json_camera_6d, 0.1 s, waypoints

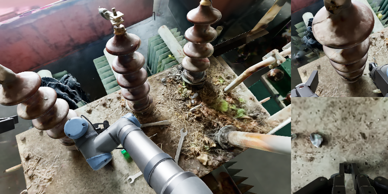R -247 225 817, -2 39 92, 28 88 -37, 14. L -400 62 428, -5 -10 99, 100 -3 5, 87. Camera 857, 2 -39 -92
{"right": {"position": [-0.247, 0.225, 0.817], "rotation": [0.959, -0.255, 0.126, 0.284, 0.884, -0.372], "gripper": 0.014}, "left": {"position": [-0.400, 0.062, 0.428], "rotation": [-0.021, -0.994, -0.106, 0.998, -0.026, 0.051], "gripper": 0.087}}

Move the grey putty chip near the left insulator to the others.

{"right": {"position": [-0.246, 0.219, 0.802], "rotation": [0.960, -0.250, 0.122, 0.278, 0.884, -0.376], "gripper": 0.000}, "left": {"position": [-0.400, 0.062, 0.428], "rotation": [-0.021, -0.994, -0.106, 0.998, -0.026, 0.051], "gripper": 0.087}}
